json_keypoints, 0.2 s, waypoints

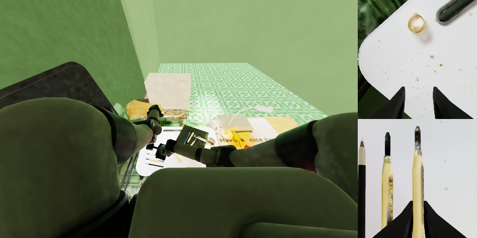R 376 204 20, 9 45 -89, 98 -17 1, 11. L 578 258 75, 1 0 -100, -60 -80 0, 31. Base. Camera 64 58 726, 69 0 -72, 0 -100 0
{"right": {"points": [365.7, 150.2, 126.3, 361.0, 207.2, 19.6, 391.9, 201.7, 19.9]}, "left": {"points": [577.4, 258.1, 195.1, 562.9, 238.0, 75.0, 593.2, 278.5, 75.2]}, "base": [0.0, 0.0, 0.000]}

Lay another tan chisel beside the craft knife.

{"right": {"points": [365.5, 149.9, 124.1, 353.9, 207.8, 17.2, 398.3, 199.9, 17.6]}, "left": {"points": [577.4, 257.9, 195.2, 562.8, 237.9, 75.1, 593.2, 278.4, 75.3]}}
